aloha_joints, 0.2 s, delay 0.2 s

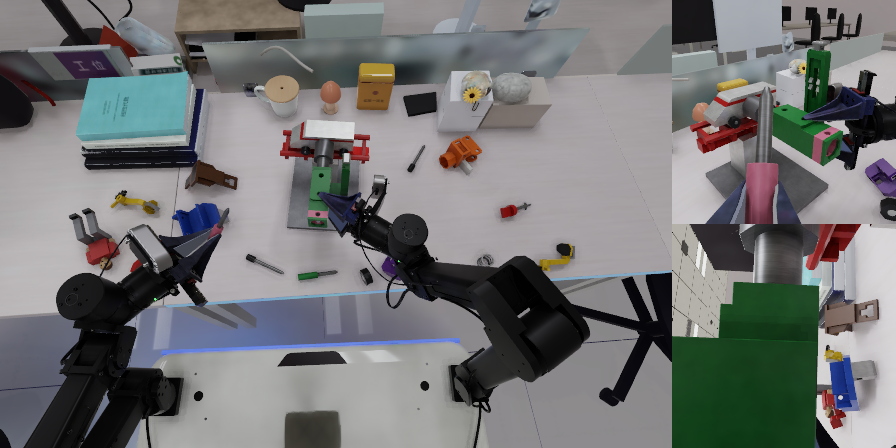R joints 32 99 32 68 -25 90, 346 -27 168, 58 82 0, 1 0 -100, 43. L joints -3 39 18 23 45 -1, 248 162 248, 65 -76 0, -76 -65 0, 15. Camera 32 -29 793, 39 -3 -92, -4 -100 1
[-0.046, 0.678, 0.311, 0.396, 0.782, -0.015, 0.17, 0.552, 1.722, 0.556, 1.190, -0.441, 1.563, 0.49]

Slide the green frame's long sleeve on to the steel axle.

[-0.046, 0.678, 0.311, 0.396, 0.782, -0.015, 0.00, 0.524, 1.756, 0.604, 1.174, -0.480, 1.565, 0.00]
